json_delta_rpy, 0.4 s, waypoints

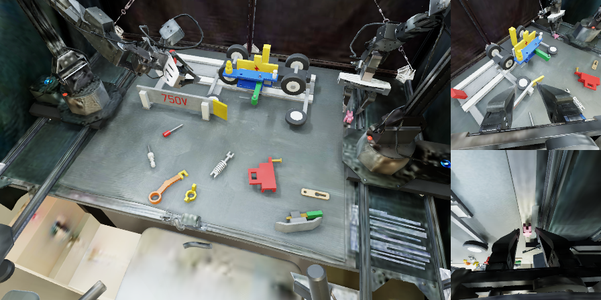R 172 -392 31, -26 6 -96, -6 -100 -4, 34. L 49 96 181, 57 -59 -57, -72 -70 1, 42. Camera -563 -161 708, 57 15 -81, 25 -97 -1

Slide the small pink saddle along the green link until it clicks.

{"right": {"position": {"x": -5.2, "y": 0.6, "z": -11.5}, "rotation": {"roll": -0.2, "pitch": -0.3, "yaw": 0.8}}, "left": {"position": {"x": 0.4, "y": -0.1, "z": 0.2}, "rotation": {"roll": 0.3, "pitch": -0.1, "yaw": 0.2}, "grip": 0.71}}
